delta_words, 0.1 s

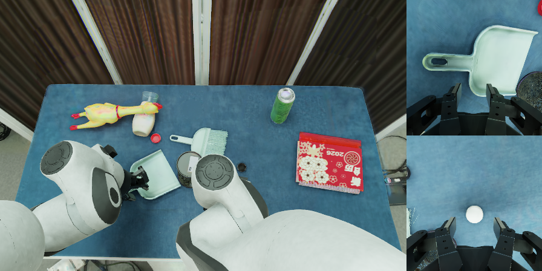R 13 815 130, 0 100 0, -18 0 -98, 55. L -199 807 157, 23 97 0, 77 -18 61, 38. Camera 873, -1 93 38, 100 1 0

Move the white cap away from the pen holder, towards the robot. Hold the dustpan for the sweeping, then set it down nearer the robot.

R down 17 tipaway 0 L down 18 tipaway 0 open 1
